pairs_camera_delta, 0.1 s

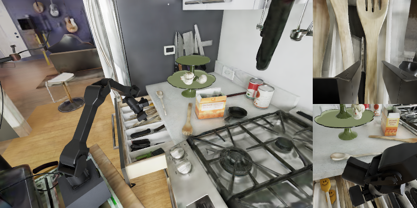R -75 95 1014, 50 69 52, 32 41 -85, 26. Camera 544, -9 -83 -54

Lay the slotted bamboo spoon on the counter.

position x=-2 y=+7 z=+2 rotation rx=+1.3 ry=+1.8 rz=+1.7 grip=+1
